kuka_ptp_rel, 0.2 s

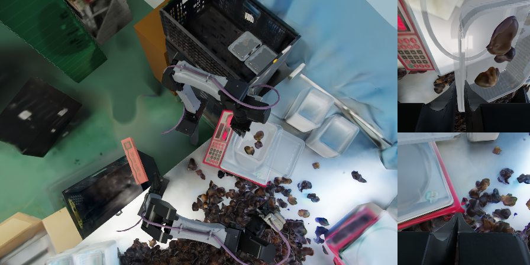R joints 7 105 82 -9 -60 -28, 447 -36 220, 31 91 -27, 94 -33 -2, 0. L joints -6 71 81 -78 -1 -91, 255 174 251, 38 -1 -93, 92 -7 38, 8. Camera 168 -67 1058, -9 21 -97, 91 41 0

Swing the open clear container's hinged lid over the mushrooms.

L: PTP_REL {A1 1.01, A2 0.53, A3 0.97, A4 -0.45, A5 0.44, A6 1.05}
L: GRIP(0.0)
